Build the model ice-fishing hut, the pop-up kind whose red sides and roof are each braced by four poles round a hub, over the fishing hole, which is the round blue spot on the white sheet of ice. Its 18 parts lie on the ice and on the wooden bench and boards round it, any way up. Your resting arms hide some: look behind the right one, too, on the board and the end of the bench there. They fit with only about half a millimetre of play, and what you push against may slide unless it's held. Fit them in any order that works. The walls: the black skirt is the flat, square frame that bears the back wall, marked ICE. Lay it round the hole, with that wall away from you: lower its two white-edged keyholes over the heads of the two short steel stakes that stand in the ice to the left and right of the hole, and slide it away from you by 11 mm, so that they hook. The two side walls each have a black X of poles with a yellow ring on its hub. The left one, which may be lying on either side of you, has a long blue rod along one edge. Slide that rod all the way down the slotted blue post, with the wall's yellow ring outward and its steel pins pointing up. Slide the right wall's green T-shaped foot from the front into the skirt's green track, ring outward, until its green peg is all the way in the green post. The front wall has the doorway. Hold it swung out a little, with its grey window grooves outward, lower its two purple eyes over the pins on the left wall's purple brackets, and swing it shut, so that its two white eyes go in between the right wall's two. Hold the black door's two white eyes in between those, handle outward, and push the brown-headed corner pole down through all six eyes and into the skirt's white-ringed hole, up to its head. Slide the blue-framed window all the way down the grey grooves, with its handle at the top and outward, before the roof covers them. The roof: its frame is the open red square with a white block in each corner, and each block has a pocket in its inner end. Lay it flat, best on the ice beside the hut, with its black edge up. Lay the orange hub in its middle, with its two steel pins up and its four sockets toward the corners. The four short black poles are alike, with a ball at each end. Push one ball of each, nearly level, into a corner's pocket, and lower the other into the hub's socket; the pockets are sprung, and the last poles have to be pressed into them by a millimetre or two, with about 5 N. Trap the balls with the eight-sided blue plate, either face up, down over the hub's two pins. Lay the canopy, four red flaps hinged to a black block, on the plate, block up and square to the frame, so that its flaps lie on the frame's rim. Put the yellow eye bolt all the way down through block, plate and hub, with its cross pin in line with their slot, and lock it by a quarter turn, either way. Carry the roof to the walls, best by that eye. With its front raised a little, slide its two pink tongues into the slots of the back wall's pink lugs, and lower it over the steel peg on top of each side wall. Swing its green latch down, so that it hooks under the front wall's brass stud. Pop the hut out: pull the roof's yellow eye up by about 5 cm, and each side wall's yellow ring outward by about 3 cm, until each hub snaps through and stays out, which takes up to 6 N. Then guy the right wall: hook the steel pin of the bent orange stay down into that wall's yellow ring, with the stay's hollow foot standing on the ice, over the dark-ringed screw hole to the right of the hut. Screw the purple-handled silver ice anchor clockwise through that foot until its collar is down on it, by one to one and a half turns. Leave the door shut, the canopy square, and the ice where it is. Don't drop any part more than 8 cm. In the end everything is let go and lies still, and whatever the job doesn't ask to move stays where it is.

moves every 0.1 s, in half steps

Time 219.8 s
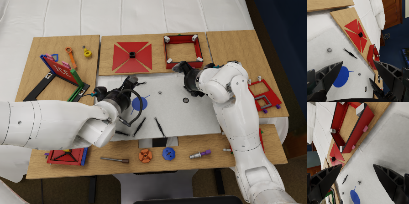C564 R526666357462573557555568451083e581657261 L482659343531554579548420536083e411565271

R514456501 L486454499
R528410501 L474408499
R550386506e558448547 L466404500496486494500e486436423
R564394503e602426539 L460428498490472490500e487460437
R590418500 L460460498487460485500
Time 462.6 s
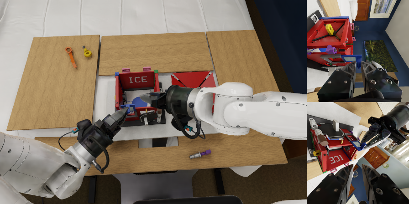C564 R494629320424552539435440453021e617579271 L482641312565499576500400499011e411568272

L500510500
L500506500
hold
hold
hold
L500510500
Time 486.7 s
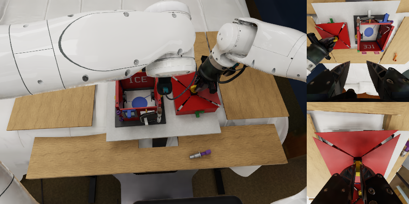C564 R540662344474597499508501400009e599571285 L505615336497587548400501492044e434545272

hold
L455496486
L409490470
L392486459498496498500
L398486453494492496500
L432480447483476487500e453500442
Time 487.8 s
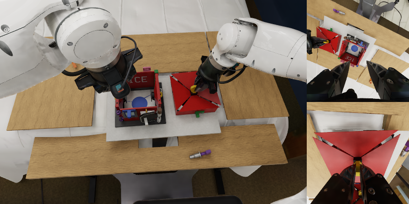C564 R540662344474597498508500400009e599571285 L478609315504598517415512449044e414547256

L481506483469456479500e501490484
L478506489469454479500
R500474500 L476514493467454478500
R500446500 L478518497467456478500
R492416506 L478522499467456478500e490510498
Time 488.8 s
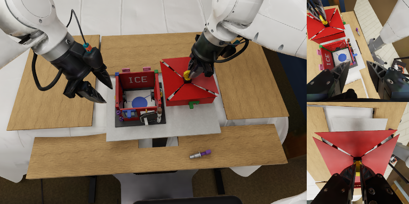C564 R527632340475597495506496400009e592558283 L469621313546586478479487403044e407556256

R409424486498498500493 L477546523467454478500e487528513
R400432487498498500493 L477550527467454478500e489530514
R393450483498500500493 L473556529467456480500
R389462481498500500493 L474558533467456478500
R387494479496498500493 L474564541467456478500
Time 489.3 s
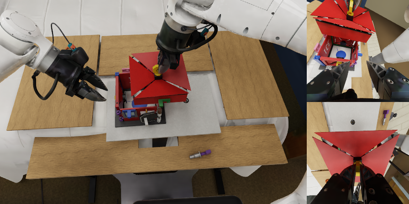C564 R501620334475596491506492400009e576553286 L464634321571567479511459409044e404566261

R387518481496500500493 L472572547467456480500
R423548486e439512519 L471582557467456480500
R454564492498498500493e463516514 L473590565467456480500
R488544499 L482556539480474489500
R496514500 L489518512494492498500
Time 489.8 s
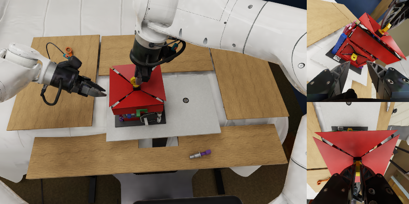C564 R487630331476596488507490401009e564556290 L459651332585552489529437428044e406579271

R500498504 L500494504
R500498504
R500498504
R500498504
R500498504
R500498504
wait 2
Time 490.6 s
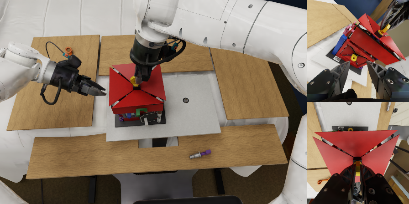C564 R487630332475596489507490401009e564556290 L459650332585551489529437428044e406579271

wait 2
R500502502
R500506506
R500510508
R502512506
R500506502
R500502502
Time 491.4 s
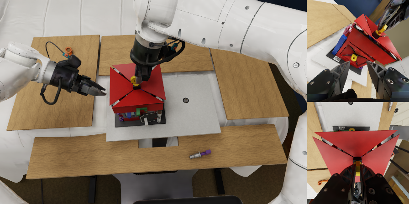C564 R487631333475596489507490401009e564557291 L459650332585551489529437428044e406579271

R500500506
R500502508
R500502510
R499502512502500500493e490494498
R499502512e490494498
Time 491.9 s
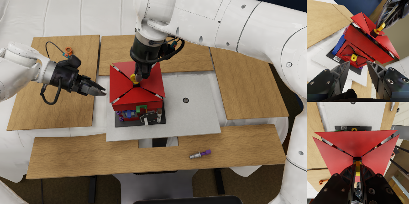C564 R487632335475596490507491401009e562557291 L459650332585551489529437428044e406579271

R501500512
R500500506
hold
hold
hold
hold
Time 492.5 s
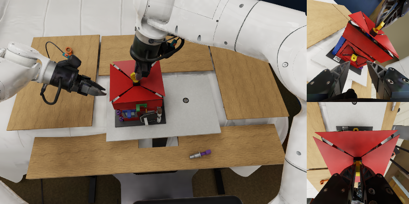C564 R487632336475596490507491401009e561557291 L459650332585551489529437428044e406579271

R500502498504500500493
R500504498
R500500496504500502493
R500500496
R500500496504500500493
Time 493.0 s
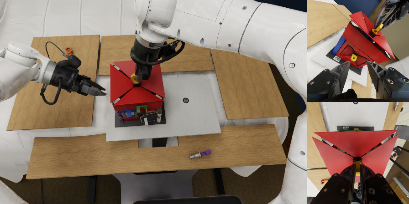C564 R487633336475597493507495400009e563556291 L459650332585551489529437428044e406579271

R500500496504500500493
R500500496504500502493
R500500496504500502493
R500500496e502488492
R500502496504500500493e500488492
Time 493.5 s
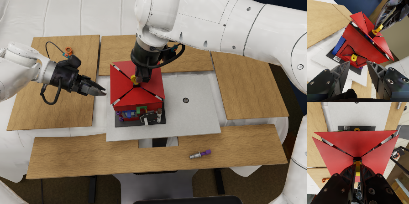C564 R487633336474597497507498400009e564555290 L459650332585551489529437428044e405579270

R500502496
R500502496
hold
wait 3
L509460476512514505495
L516420451524526509495
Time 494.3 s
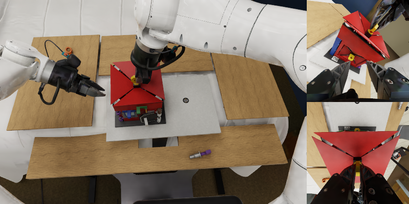C564 R487634335474597498507500400009e564554289 L459645329583554487526441423041e404576267

L527398441532534510495
L527404435529536511500
L531412437533538514492
L531418441537542514493
L533428445537544514490
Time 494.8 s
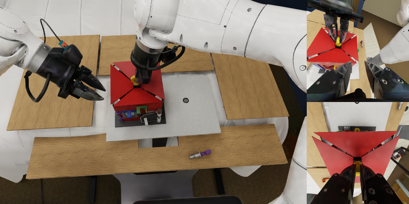C564 R487634335474597498507499400009e564554289 L466622314570568479502470405031e401563253

L530436451537544514493
L528446457537544514489
L530452463539544514492
L530464467537544516500
L527472471537544516500
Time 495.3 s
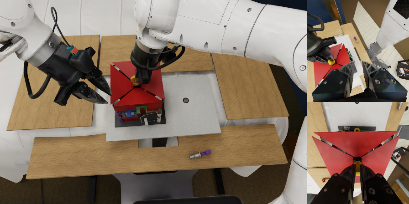C564 R487634335474597498507499400009e564554289 L472610306554582481470498405019e402557248

L527482477537544514493
L527488481537542514493
L527498485537542516492e519466483
L527504489539544516495e521466483
L524516495537542516490
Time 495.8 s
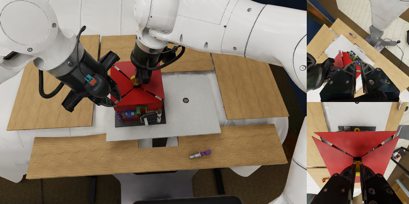C564 R487634335474597498507499400009e564554289 L479609302536593496432523430004e406550244

L526522497537542516493
L526532501537544516500
L526540505535544516500
L525558515535544516500
L525572521535544516500
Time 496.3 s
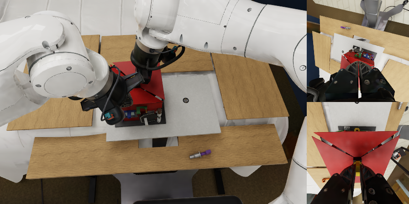C564 R487634335474597498507499400009e564554289 L485619307525595518409530471000e408548246

L523588521529538513500
L521596521523532511500
L511592513512518507500
L508580502502506504500
L502544498
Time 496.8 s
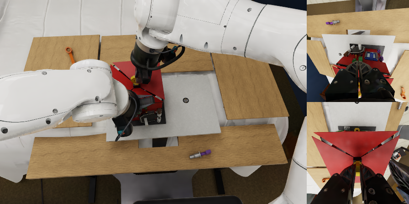C564 R487634335474597498507499400009e564554289 L489639311523593528404526492000e411549255

L500516496
hold
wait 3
L498510498
L498516498
L498520498
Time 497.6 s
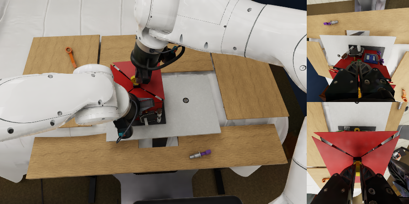C564 R487634335474597498507499400009e564554289 L489642311523593528404526492000e412550257

L496520498
L496520498
L498520498
L502520498
L504522498
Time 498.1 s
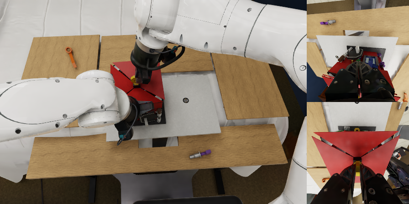C564 R487634335474597498507499400009e564554289 L489646311523593528404526492000e412551259

L506520498
L506518498
L504510498
L506508498
L508508500
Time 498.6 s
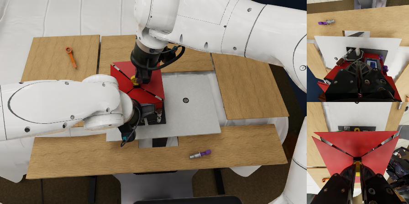C564 R487634335474597498507499400009e564554289 L490650311523593528404526492000e414551262

L510508500
L506504502
L508500502
L512500503
L510498500
